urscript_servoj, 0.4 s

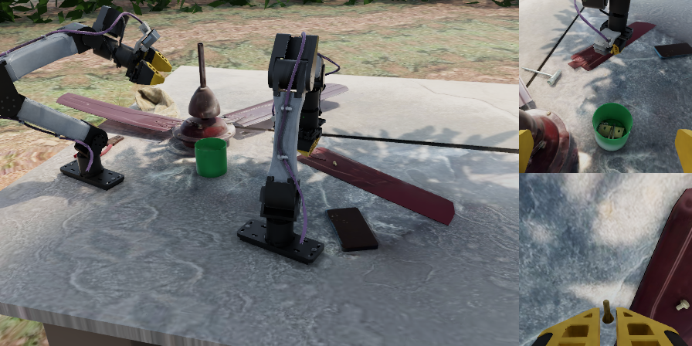R joints 18 107 79 -59 0 -73, 336 -205 73, 4 1 -100, 100 1 4, 6. L joints -14 38 51 -46 41 23, 171 154 289, 45 -79 -42, -87 -49 1, 93. Camera -837 -781 711, 74 47 -48, 53 -85 -1
servoj([0.3084, 1.8678, 1.3757, -1.0336, -0.0005, -1.2730]) # right
rq_move(238) # right
servoj([-0.2519, 0.6693, 0.8892, -0.8026, 0.7153, 0.4033]) # left
rq_move(1) # left

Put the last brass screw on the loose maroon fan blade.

servoj([0.0630, 2.1690, 1.7426, -1.1499, -0.0014, -0.8287]) # right
rq_move(255) # right
rq_move(0) # left
